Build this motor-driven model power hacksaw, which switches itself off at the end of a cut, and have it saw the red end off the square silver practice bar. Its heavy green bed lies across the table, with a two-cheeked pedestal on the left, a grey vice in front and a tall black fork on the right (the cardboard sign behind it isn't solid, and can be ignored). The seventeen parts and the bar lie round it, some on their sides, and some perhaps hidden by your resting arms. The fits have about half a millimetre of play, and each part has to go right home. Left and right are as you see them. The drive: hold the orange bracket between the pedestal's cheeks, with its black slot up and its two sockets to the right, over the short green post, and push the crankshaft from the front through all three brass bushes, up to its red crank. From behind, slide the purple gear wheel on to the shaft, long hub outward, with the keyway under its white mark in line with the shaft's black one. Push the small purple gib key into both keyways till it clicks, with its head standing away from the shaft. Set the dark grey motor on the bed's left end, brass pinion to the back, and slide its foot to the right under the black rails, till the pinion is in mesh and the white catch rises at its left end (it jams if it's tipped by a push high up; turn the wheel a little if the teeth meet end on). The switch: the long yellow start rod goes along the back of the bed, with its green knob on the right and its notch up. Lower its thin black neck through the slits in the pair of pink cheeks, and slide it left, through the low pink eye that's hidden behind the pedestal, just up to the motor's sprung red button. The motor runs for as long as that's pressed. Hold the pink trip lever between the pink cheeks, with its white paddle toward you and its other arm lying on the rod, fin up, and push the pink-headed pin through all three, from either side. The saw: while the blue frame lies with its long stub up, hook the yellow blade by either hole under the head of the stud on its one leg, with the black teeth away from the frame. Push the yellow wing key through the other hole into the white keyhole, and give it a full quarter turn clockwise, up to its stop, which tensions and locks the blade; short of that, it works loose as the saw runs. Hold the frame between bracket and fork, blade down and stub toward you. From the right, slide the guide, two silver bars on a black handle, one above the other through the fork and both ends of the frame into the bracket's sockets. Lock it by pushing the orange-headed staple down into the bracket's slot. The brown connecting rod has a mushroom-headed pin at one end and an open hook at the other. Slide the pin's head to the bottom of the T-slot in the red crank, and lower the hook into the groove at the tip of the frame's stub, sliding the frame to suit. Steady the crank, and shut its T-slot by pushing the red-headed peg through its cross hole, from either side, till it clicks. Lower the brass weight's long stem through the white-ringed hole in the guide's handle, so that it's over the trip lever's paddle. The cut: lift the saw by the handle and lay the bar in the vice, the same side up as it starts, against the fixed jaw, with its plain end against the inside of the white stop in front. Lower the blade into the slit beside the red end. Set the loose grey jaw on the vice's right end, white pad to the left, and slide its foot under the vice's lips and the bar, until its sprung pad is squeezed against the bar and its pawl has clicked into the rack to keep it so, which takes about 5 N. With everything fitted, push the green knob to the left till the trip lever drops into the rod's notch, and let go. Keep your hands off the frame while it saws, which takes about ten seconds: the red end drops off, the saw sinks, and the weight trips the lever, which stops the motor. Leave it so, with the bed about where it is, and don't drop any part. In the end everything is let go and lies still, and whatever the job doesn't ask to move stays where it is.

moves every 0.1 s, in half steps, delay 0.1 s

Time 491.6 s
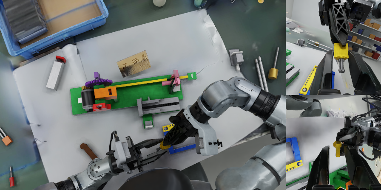C580 R510667248445561443426433499021e575637258 L510667248591480536529469409021e433657213

R493504494
R493504494
R495502496
hold
